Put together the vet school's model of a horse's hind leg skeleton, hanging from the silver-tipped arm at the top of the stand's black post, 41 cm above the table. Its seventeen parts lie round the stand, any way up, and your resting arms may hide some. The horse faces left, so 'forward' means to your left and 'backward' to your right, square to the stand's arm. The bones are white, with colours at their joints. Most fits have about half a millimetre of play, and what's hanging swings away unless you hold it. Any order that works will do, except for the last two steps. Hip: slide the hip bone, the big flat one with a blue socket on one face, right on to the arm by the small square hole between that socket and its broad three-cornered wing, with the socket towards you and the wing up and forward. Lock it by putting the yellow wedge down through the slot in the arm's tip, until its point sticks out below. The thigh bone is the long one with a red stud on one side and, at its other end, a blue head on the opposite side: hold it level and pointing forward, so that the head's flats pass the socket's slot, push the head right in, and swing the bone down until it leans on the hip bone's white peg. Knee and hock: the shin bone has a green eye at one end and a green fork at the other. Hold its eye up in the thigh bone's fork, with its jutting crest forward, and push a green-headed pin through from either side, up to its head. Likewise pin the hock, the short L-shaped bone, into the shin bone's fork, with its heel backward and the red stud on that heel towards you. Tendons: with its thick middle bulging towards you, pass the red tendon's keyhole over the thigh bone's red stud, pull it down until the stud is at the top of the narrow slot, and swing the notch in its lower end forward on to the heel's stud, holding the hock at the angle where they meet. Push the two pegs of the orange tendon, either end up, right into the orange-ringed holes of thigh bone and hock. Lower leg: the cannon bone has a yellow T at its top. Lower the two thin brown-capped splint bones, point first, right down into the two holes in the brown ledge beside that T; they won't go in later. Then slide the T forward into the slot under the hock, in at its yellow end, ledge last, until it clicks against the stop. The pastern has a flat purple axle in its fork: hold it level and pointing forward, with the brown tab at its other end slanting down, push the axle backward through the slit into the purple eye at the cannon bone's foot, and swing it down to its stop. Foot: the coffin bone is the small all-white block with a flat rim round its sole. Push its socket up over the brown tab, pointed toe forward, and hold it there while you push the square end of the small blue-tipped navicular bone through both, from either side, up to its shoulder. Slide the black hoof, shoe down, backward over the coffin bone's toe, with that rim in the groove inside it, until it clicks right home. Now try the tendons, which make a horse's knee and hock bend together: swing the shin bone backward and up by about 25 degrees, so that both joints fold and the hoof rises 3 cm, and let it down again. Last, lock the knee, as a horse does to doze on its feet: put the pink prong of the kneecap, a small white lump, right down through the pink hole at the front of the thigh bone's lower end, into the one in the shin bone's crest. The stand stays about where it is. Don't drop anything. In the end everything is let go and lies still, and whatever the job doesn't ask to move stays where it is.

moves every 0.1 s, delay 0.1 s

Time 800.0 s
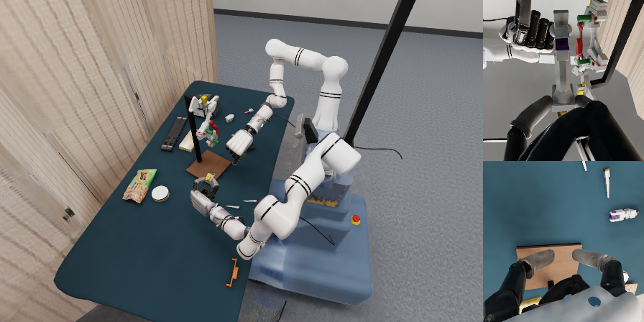C550 R493725436477597490454480414021e536642520 L467708403521464591404508525024e518653336

R505526444509488501500e477506439
R508530446510487501500e483507437
R507532448511487503500
R509531455510488502500
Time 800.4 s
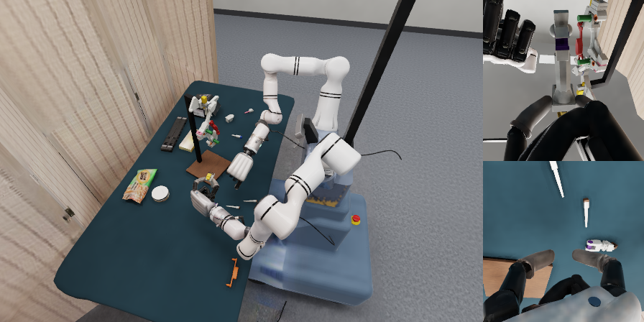C550 R494736415475597499470492405021e528645498 L467708403521464591404508525024e518653336

R509529462509490502500
R505524479505494501500
R503522492
R500518500
